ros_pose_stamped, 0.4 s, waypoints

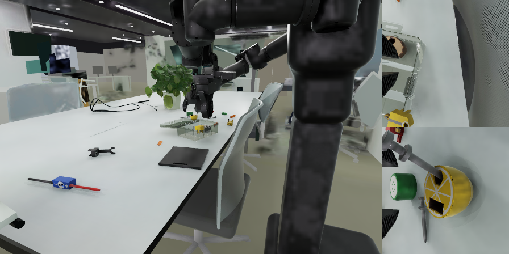R 590 -341 42, 44 -56 -71, 79 62 0, 56. L 376 -30 91, -4 -3 -100, 13 99 -3, 18. Camera 89 833 297, 38 -89 -28, -92 -39 -1
right_pose: {position: {x: 0.5900, y: -0.3410, z: 0.0416}, orientation: {x: 0.405, y: 0.831, z: -0.167, w: 0.343}}
right_gripper: {position: 0.0562}
left_pose: {position: {x: 0.3759, y: -0.0298, z: 0.0907}, orientation: {x: -0.068, y: -0.997, z: 0.015, w: 0.020}}
left_gripper: {position: 0.0176}

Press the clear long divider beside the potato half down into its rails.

right_pose: {position: {x: 0.5886, y: -0.3417, z: 0.0399}, orientation: {x: 0.404, y: 0.832, z: -0.168, w: 0.340}}
right_gripper: {position: 0.0569}
left_pose: {position: {x: 0.3733, y: -0.0280, z: 0.0799}, orientation: {x: -0.174, y: -0.985, z: -0.001, w: 0.000}}
left_gripper: {position: 0.0172}
